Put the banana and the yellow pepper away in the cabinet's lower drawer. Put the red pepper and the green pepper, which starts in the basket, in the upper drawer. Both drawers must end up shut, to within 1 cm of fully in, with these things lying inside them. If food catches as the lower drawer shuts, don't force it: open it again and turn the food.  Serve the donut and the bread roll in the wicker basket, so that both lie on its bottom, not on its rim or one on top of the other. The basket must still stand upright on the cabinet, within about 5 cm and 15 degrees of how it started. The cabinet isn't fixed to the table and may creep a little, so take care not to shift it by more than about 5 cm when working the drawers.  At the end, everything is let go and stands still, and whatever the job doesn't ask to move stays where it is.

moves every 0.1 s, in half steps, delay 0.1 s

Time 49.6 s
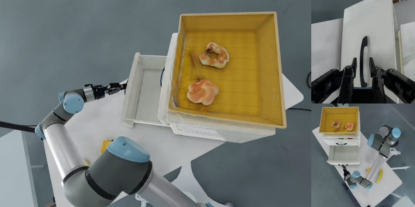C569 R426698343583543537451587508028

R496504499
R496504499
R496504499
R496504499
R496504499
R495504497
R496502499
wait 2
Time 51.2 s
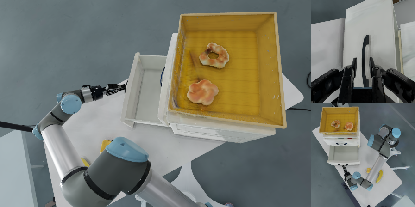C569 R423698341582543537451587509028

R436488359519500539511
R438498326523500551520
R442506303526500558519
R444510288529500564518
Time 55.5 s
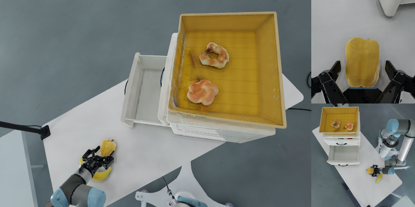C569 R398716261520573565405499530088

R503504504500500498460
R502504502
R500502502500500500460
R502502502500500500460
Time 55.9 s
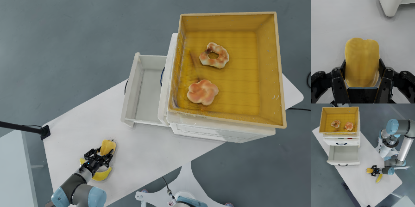C569 R399717261520573565405500530061

R502502502500500500460
R502502502500500500460
hold
hold
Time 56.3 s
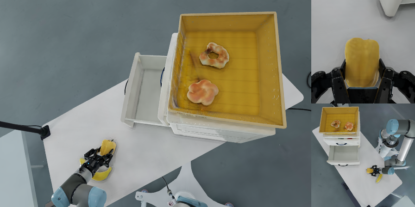C569 R399716261520573565405499530061

hold
R502488500
R502472500
R509436505500502498490
R514400510500506500490
R539364526500520500490
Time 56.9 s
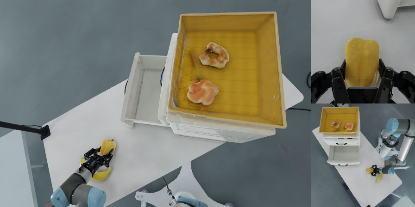C569 R399714262521573565405500530061

R564338540500532500490
R589324560500546500490
R606318573500554500490
R620326595500566498490
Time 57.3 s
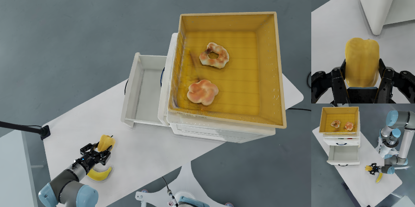C569 R406697266529573562409501541061

R627338615500576498490
R629370641500588500490
R628400661500598500490
R636448670500604500490
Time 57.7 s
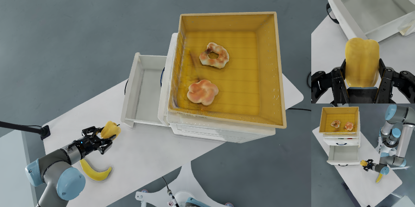C569 R420678279546573551425501566061

R642484671500608500490
R661524651501602496490
R674554631501594494490
R688580602503582491490
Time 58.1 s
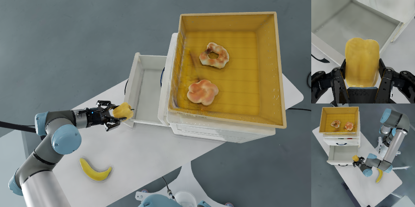C569 R437674300564572527460502592061

R695598577503574491490
R700610558503568491490
R702616543503564491490
R694616532503558491490
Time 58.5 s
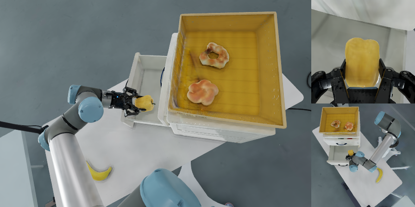C569 R460685310571570505491502600061

R684616524503554491490
R664610513503538493490
R647606504501526496490
R619592494502514498490
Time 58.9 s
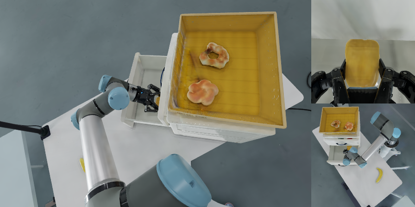C569 R483699314573567490513500599061

R596578492500506498490
R571562490
R553548491
R536532494
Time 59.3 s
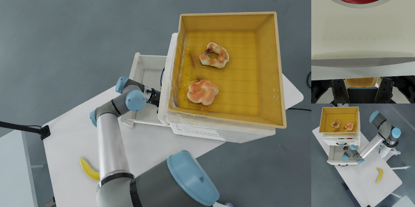C569 R495709313573567487518500598061

R522520496
R512510498500500500520
R504504499500500500520
R500502500500500500520
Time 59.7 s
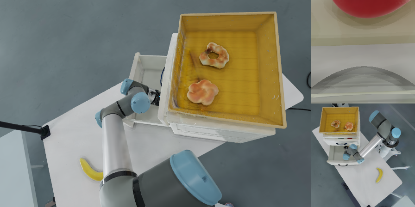C569 R499712312573567487518500598061

R498500500500500500520
R498500500500500500514
hold
hold
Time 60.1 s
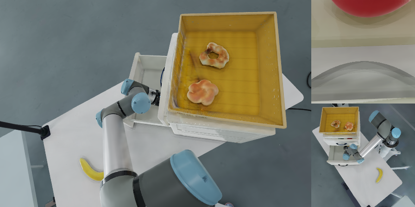C569 R499712312573567487518500598080

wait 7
R488490502
R478480504
R449454509
R423430513
R394404508502504502500
R372386501502508502500
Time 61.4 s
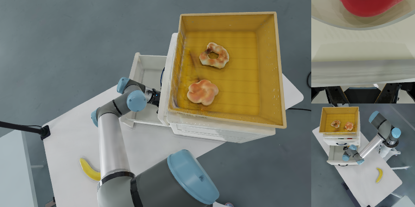C569 R494708313573566486518501598080

R350372489503512504500
R336364477503516504500
R323366463503518506500
R315372450503522506500
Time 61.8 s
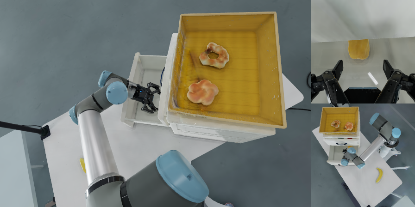C569 R477694313572567484522500598080

R307392435503522506500
R301408424503524506500
R297434413503526506495
R295456401503526506495
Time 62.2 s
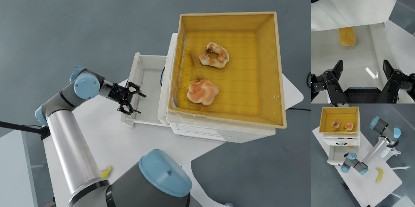C569 R454680306569569478531499595080

R297484390503528506493
R300508384503528506490
R307534376503526506495
R314554371503526506495
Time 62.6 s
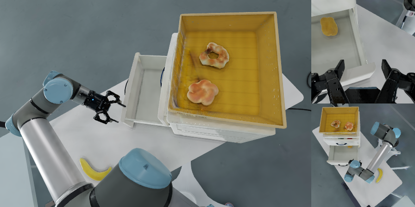C569 R429677294564571472541499591074

R320570368501526504495
R321580366501526506500
R323584365501524506491
R325588365503524506491
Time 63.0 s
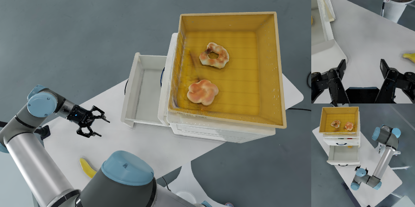C569 R407684278559573466551499586070

R327590365503524504493
R327590363503524504493
R334588368503524504500
R336584371503524506500
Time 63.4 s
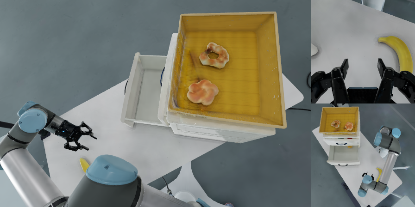C569 R386695262554575461559499580061

R355574388503520506500
R374566402501518504500
R404550425501514504500
R428538443500510502500
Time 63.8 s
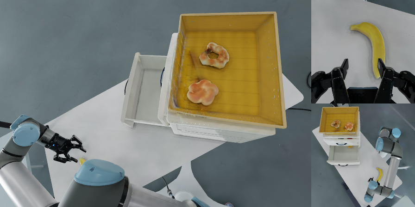C569 R368704248549576457566499575061

R454524465500506502500
R472516478
R486508488
R493506495
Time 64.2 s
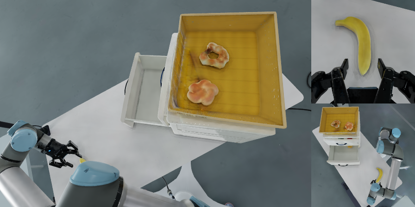C569 R362707243547576456569500573061

R496504499
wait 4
R507510493
R512520488
R524540476
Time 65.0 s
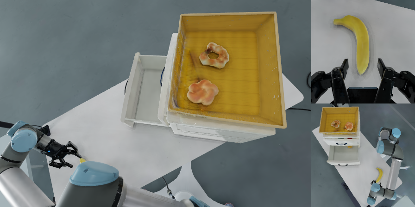C569 R361708242547577456569500572061

R535552468
R537554465
R537552465
R532544470
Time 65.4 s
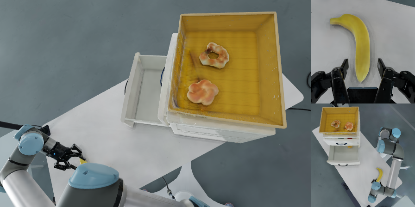C569 R364714239547576456569500572061

R526536475
R519524483
R512514490
R507506495500500500460
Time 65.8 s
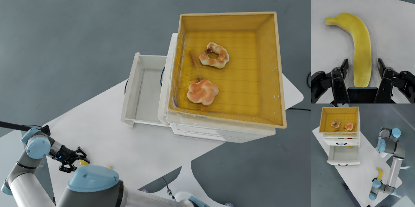C569 R368719236547576456569500572061

R504502497500500500460
R502498498500500500460
hold
R502496500500500500460
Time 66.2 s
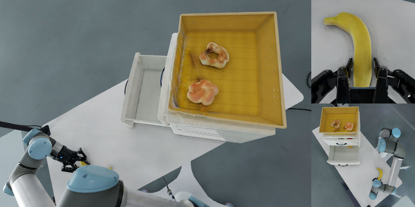C569 R368720236547576456569500572039

R502496500500500500467
R502498500500500500468
R502498500500500500468
R500498500500500500468
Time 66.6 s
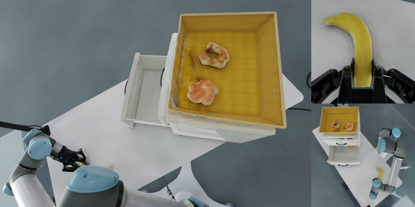C569 R368720235547576456569500572032

hold
R500484502
R500470502
R508438511
R515408520
R542384546500496502490
R565370570502492502490
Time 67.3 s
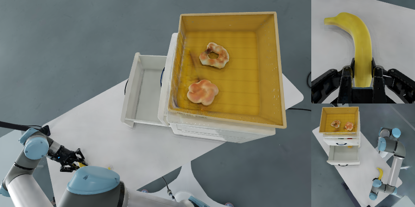C569 R369714236547576455569500573032

R589362597503488504490
R606360614503486504490
R619358626503484504490
R625358631503484504490
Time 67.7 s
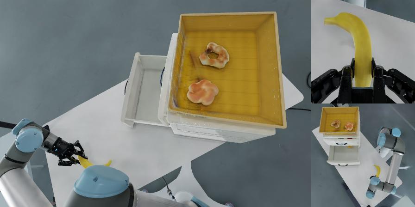C569 R378698246548577458566500575032

R630364636502484502490
R633368640502484502490
R638384647503482504490
R644398654503482504490
